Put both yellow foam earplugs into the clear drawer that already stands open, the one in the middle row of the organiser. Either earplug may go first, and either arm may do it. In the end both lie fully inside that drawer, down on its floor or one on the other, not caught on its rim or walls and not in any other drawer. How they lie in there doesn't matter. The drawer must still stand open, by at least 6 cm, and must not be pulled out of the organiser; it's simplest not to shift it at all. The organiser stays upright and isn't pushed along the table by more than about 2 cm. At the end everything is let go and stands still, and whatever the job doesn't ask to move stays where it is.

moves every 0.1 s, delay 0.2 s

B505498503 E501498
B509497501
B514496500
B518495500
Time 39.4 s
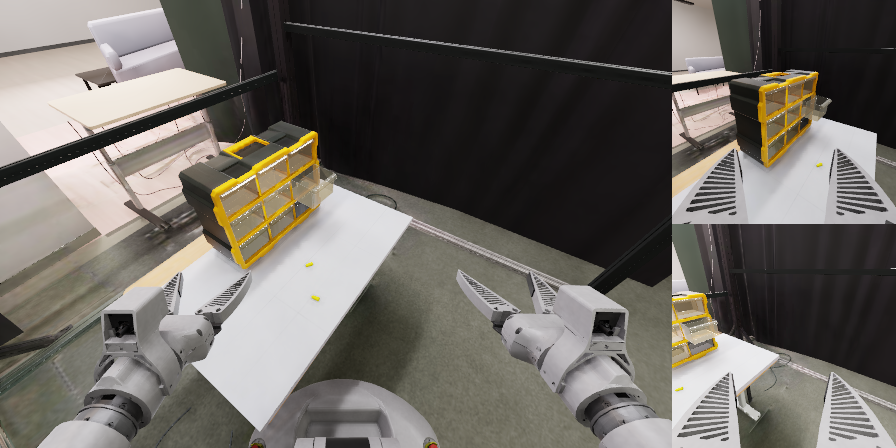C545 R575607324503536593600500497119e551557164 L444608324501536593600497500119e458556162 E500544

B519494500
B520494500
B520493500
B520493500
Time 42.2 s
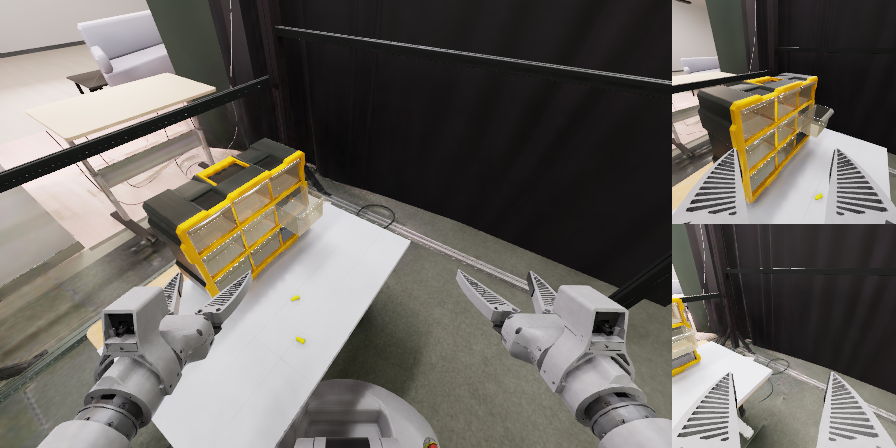C545 R576607324503536593600500496119e551557163 L445608324501536593600497500119e458557162 E500544

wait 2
L504507504499503499489
L508514507497505498489
L513520513495508497468e464529514
L516525516494510497473e455536520
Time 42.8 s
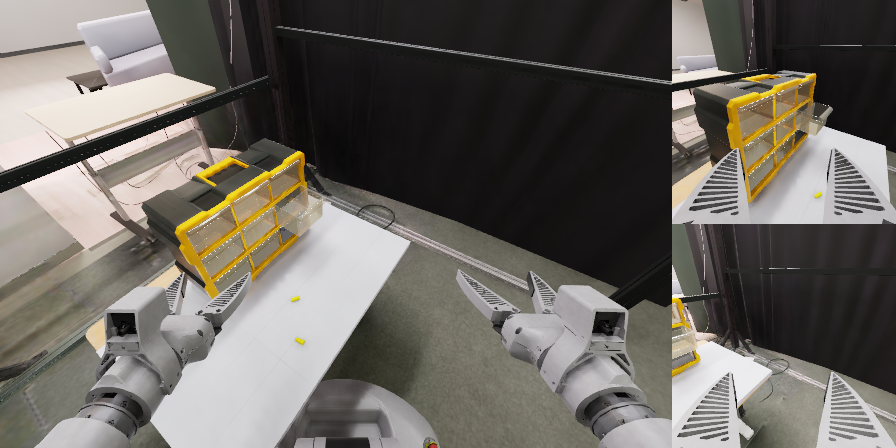C545 R576607324503536593600500496119e551557163 L446611325505539592600496496107e454561164 E500544

L518527518494511497490
L512515512497507498500
L511514513496506499480
L515523514493508499479
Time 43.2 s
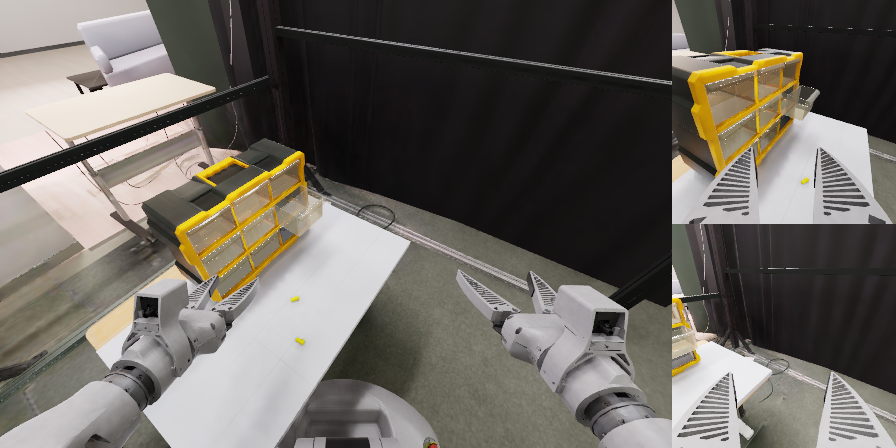C545 R576607324503536593600500496119e551557163 L451621330517545587599492485079e442573173 E500544

L517526518492509499491
L512516514495506499500
L512515514495506500487
L515523515492508500487
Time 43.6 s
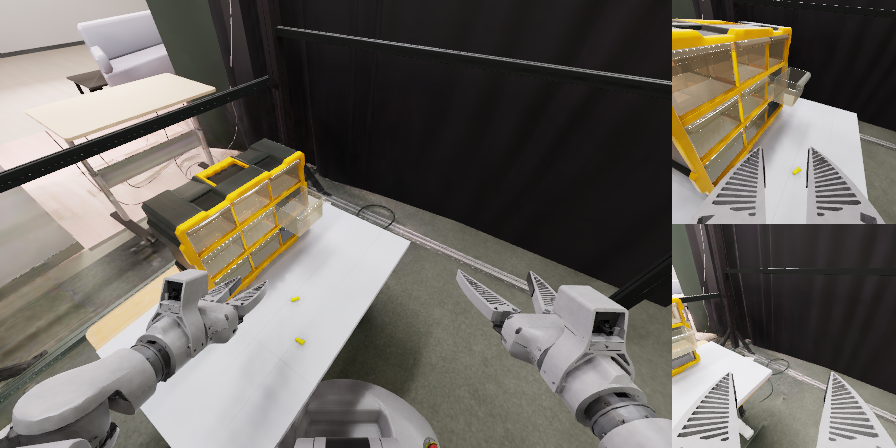C545 R576607324503536593600500496119e551557163 L456631335526554580597489476057e434584185 E500544

L517527518491509501494
L511514513495506501500
L510514512495507501493
L515523513491510501493
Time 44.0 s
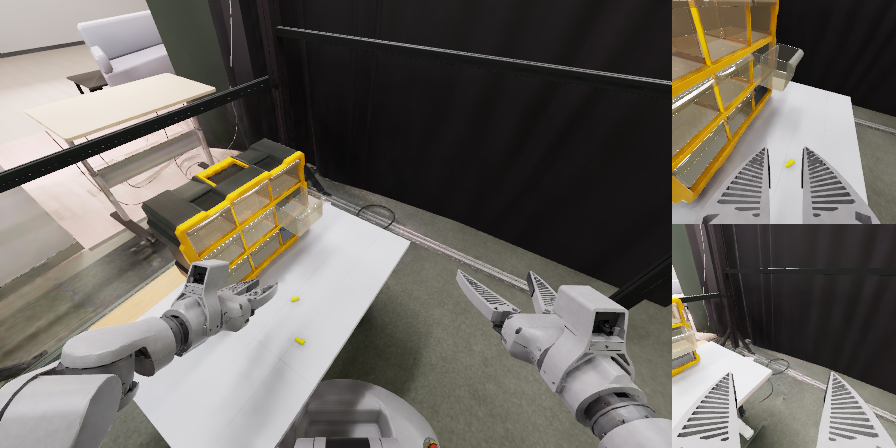C545 R576607324503536593600500496119e551557163 L461640340532563571594487469043e425591200 E500544

L512520514492509502500
L511518516491510503500
L514524515489513503500
L509520516490515506500e465486570
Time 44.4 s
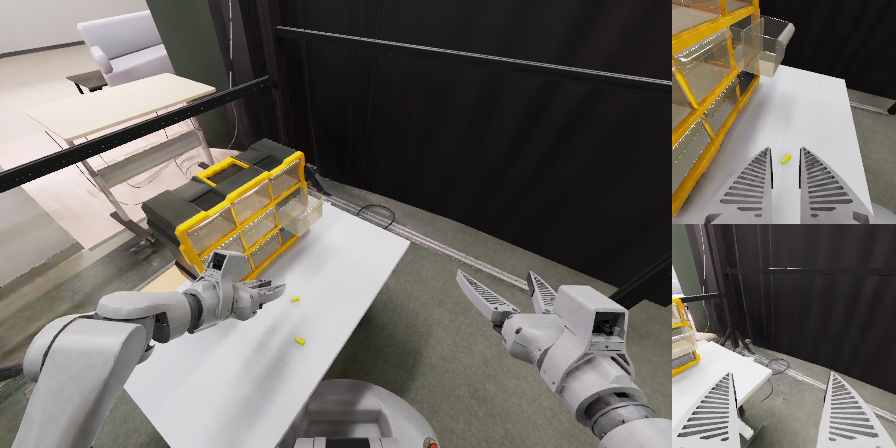C545 R576607324503536593600500496119e551557163 L467651344539572557590484458036e416593219 E500544

L505516514491516508500e467479568
L499512513494514510500
L498508512496513510500
L498508509496514510500
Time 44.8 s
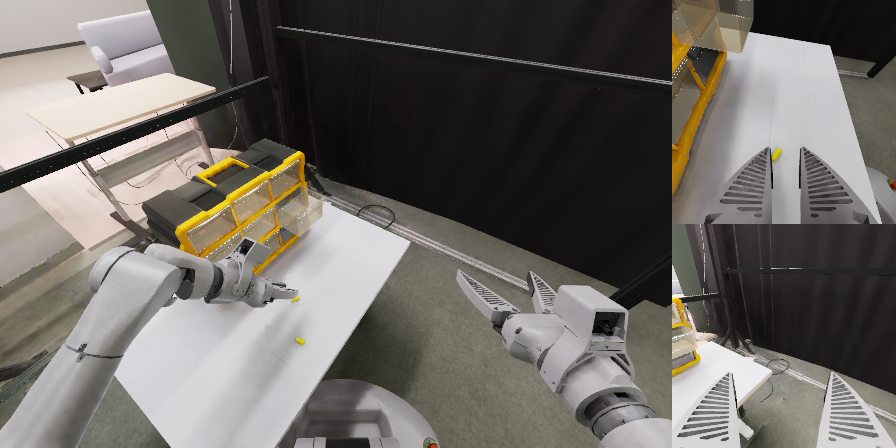C545 R576607324503536593600500496119e551557163 L472660347542583537580486442036e405588245 E500544

L497507509496514511500
L496506510497515512500
L497503510497515511500
L495497513500508507500
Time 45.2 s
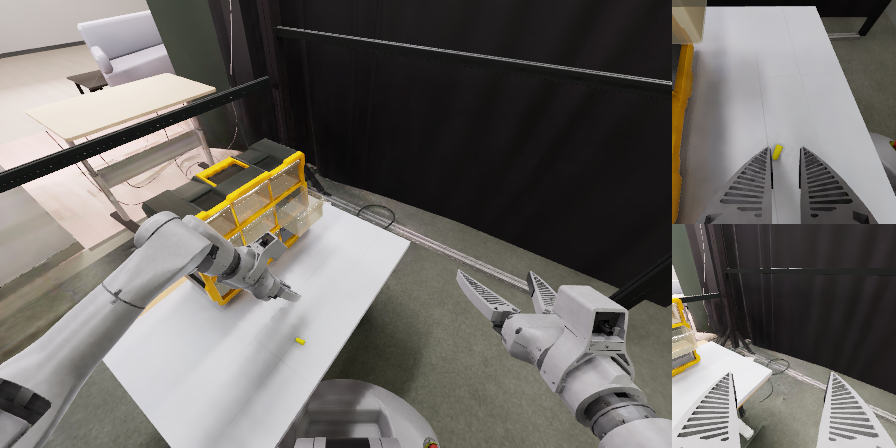C545 R576607324503536593600500496119e551557163 L473666347535591521567491426036e401579264 E500544

L495496515501507507500
L500504504498511508500
L498500508499509507500
L498497512501507506500
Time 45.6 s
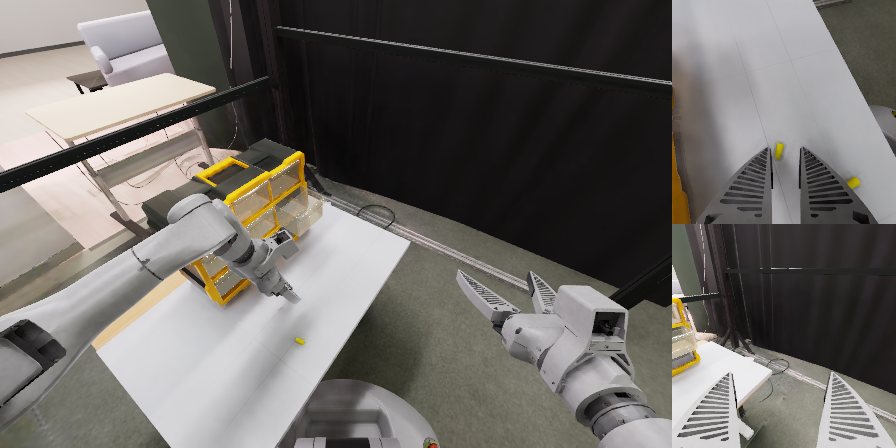C545 R576607324503536593600500496119e551557163 L473668347528595514557495418036e401572276 E500544

L500500507500508506500
L501501506499509506500e508481525
L501499507500507504500e506484519
L501496509501505503500
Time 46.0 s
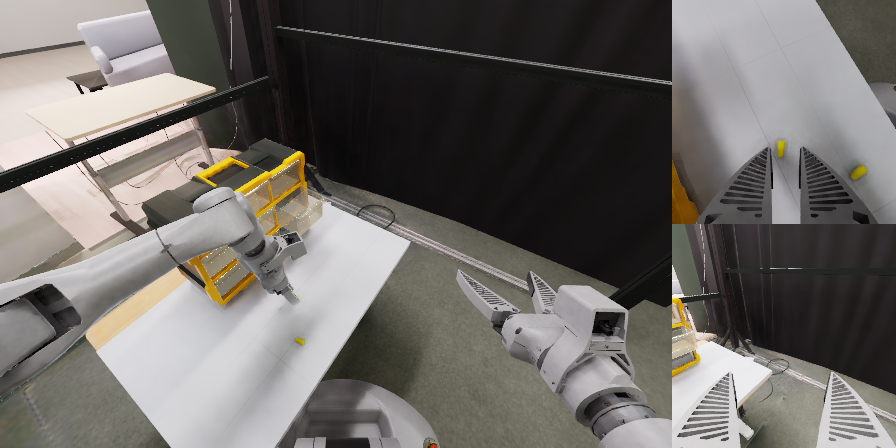C545 R576607324503536593600500496119e551557163 L472670348519598508545498411036e405565286 E500544

L501500504500506504500
L502499503500504503500
L502497505
hold
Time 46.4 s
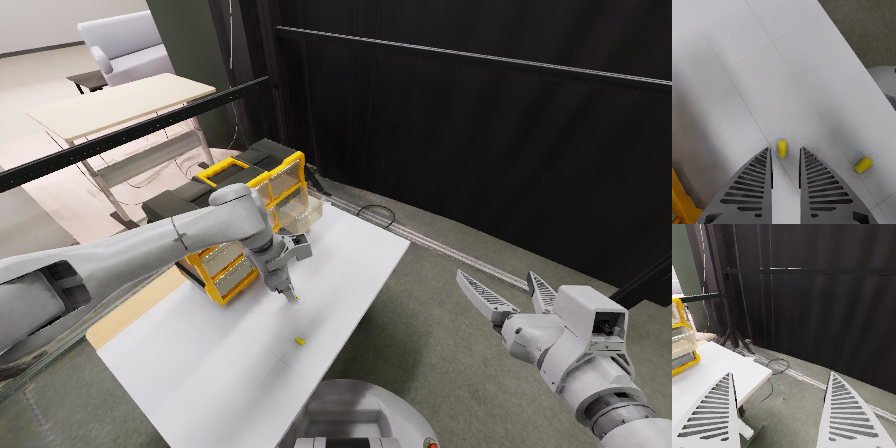C545 R576607324503536593600500496119e551557163 L472670350515599507539501408036e407561292 E500544

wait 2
L500502499
L501504499
L501505499
L501506500
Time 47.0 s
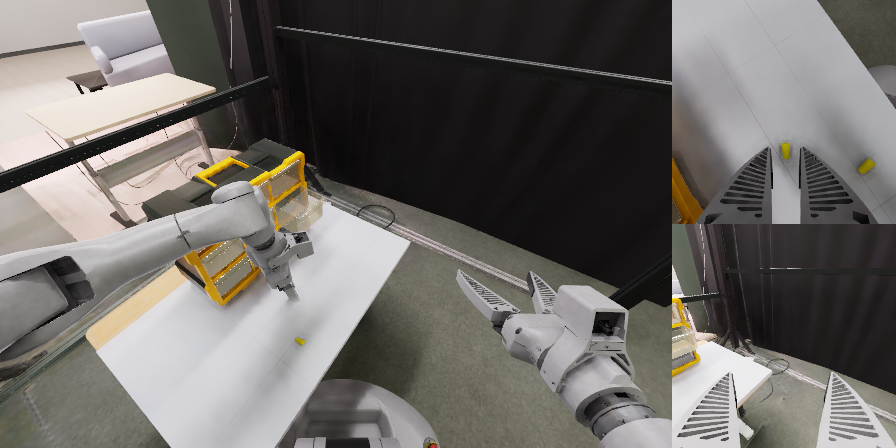C545 R576607324503536593600500496119e551557163 L472670350514599507539501408036e407561293 E500544

L501507501
L501507500500500499500
L501506500
L501504500
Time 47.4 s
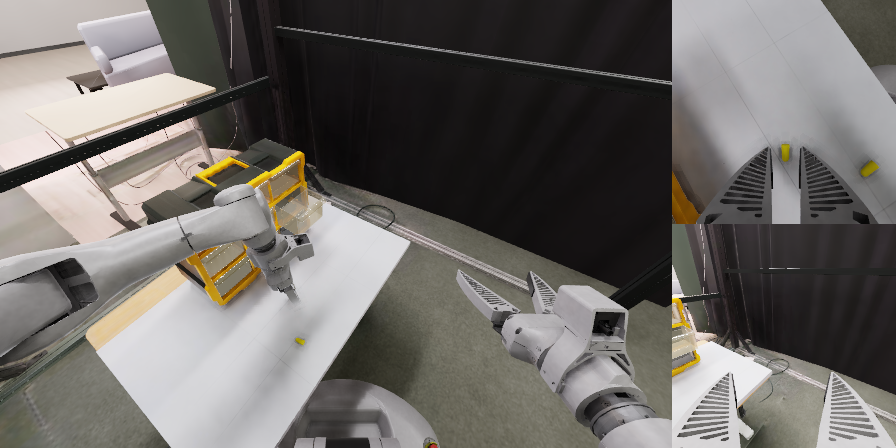C545 R576607324503536593600500496119e551557163 L472672350515599507539500408036e408562292 E500544

L502504500
L502505501
L502505501
L501503501
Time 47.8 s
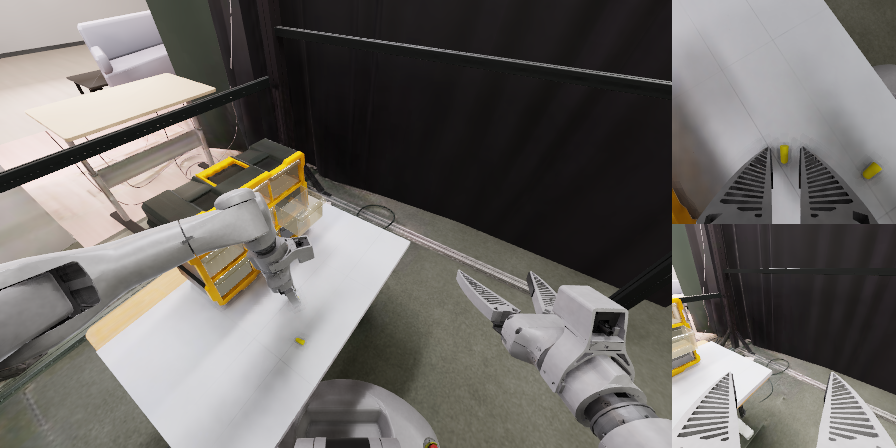C545 R576607324503536593600500496119e551557163 L473674350515599506539500408036e408563292 E500544

L501503501
L501503501
L501503501
L500503501
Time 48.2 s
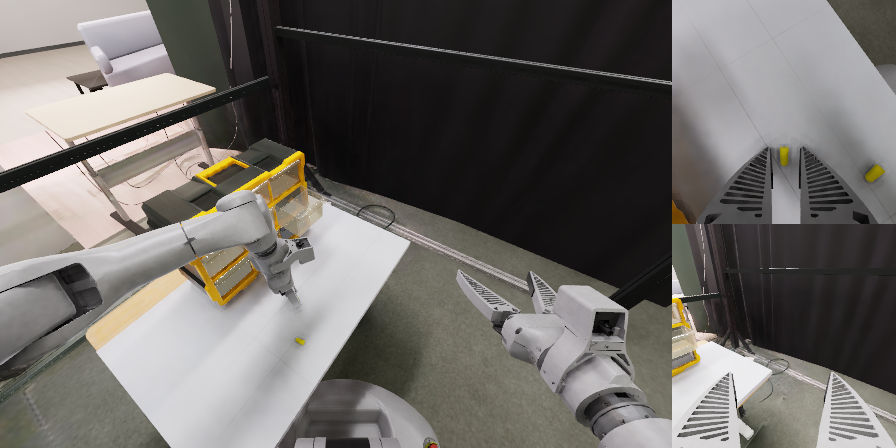C545 R576607324503536593600500496119e551557163 L473675350515599506539500408036e409563292 E500544

L500502501
hold
L500500500
hold
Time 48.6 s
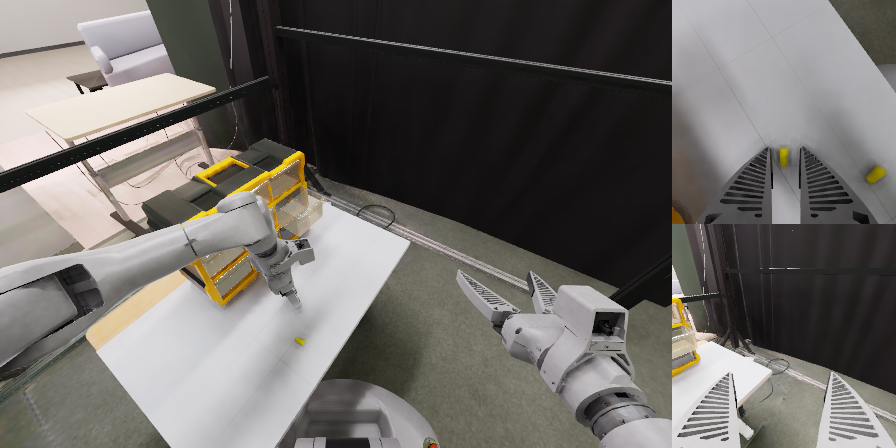C545 R576607324503536593600500496119e551557163 L473676350515599507539500408036e409564292 E500544

L500499500
hold
L500499500500500500463
L500499500500500500463
L500499500500500500485
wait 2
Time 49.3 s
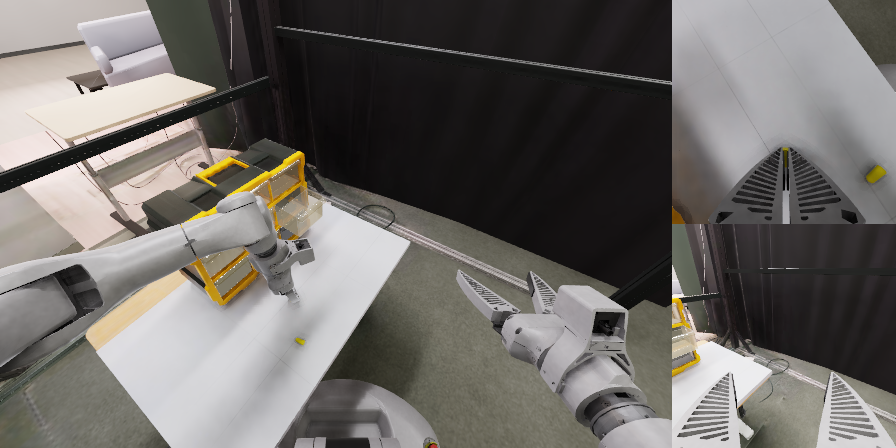C545 R576607324503536593600500496119e551557163 L473676350515599507539500408003e409563292 E500544

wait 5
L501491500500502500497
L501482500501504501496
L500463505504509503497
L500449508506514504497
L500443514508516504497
